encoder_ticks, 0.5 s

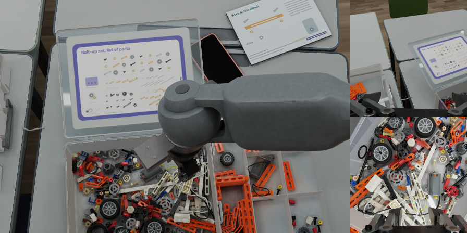R joints 35 77 -82 94 30 -41 -54, 385 66 110, -3 8 -100, 86 51 1, 40. L joints 136 -49 -111 -124 -58 30 44, 304 438 322, 76 -31 -57, -39 -92 -1, 101. Camera 117 82 1223, 32 -2 -95, -6 -100 0
2443,2921,1112,3116,2394,1577,1429,40,3595,1490,781,641,1386,2393,2553,101

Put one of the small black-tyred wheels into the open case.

2547,2851,979,3162,2623,1577,1601,41,3595,1490,781,641,1386,2393,2553,101
